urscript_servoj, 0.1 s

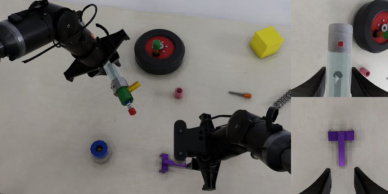R joints 24 93 -39 34 39 -100, 226 -138 60, -2 33 -94, 100 9 1, 30. L joints -23 108 -82 -9 45 -55, 401 80 147, 31 -27 -91, 53 -75 40, 30. Camera 10 -61 722, 48 7 -87, 14 -99 0
servoj([0.4113, 1.6240, -0.6860, 0.5881, 0.6723, -1.7444]) # right
rq_move(178) # right
servoj([-0.4013, 1.8923, -1.4317, -0.1649, 0.7853, -0.9630]) # left
rq_move(178) # left

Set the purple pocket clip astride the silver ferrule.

servoj([0.4248, 1.6474, -0.6724, 0.6175, 0.6359, -1.7694]) # right
rq_move(255) # left
